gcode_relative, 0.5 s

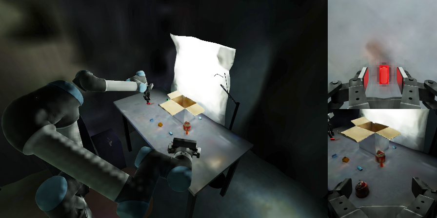R 575 -433 292, 68 61 -41, 67 -74 0, 85. L 857 395 47, 14 -15 -98, -72 -70 0, 41. Camera 176 -805 873, 49 67 -57, 81 -59 0

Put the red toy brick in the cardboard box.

T1 G91 G1 X0.0 Y0.0 Z0.0 A0.0 B0.0 C0.0 S85.0
T2 G91 G1 X1.5 Y-2.3 Z-10.8 A0.0 B0.0 C-0.1 S37.2
